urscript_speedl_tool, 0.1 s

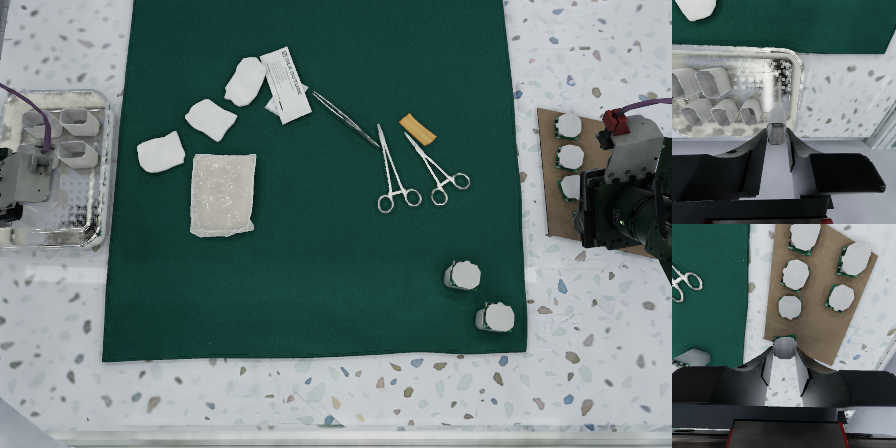R 339 784 200, -9 87 49, 98 1 18, 34. L -450 745 205, 29 96 -2, 6 -4 -100, 28. Camera 843, -2 97 24, 100 2 0

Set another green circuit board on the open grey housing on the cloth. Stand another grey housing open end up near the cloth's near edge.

speedl(in_tool([-0.005, 0.000, 0.000, 0.01, -0.03, 0.00]), a=5) # right
rq_move(187) # right
speedl(in_tool([0.000, 0.000, 0.000, -0.01, -0.01, 0.07]), a=5) # left
rq_move(209) # left
